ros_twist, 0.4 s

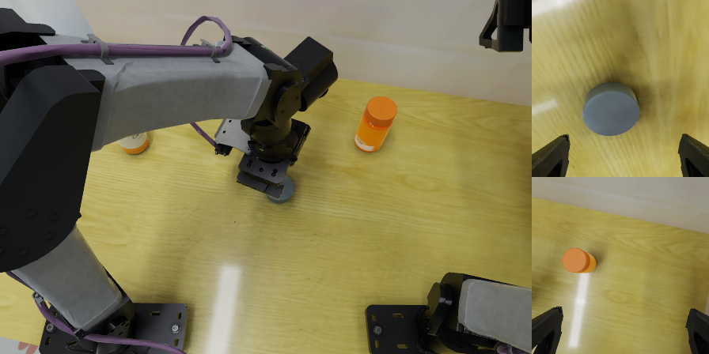R 277 -273 305, 49 0 -87, 1 -100 0, 82. L 239 -2 63, 9 -10 -99, 90 -41 12, 70. Camera -53 13 600, 46 1 -89, 1 -100 0

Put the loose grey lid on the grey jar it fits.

right_twist: {linear: {x: 0.000, y: 0.000, z: 0.000}, angular: {x: 0.00, y: 0.00, z: 0.00}}
right_gripper: {position: 0.082}
left_twist: {linear: {x: 0.000, y: 0.000, z: 0.000}, angular: {x: 0.00, y: 0.01, z: 0.00}}
left_gripper: {position: 0.070}
